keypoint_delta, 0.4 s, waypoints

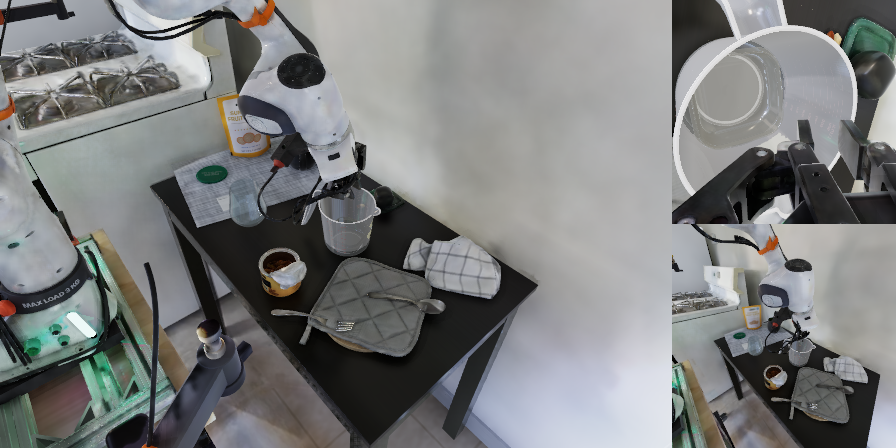R 33 543 730, 25 90 35, 53 -43 73, 20. Camera 691, 0 66 75, 100 1 0

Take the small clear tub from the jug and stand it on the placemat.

R510593514503494515488503498
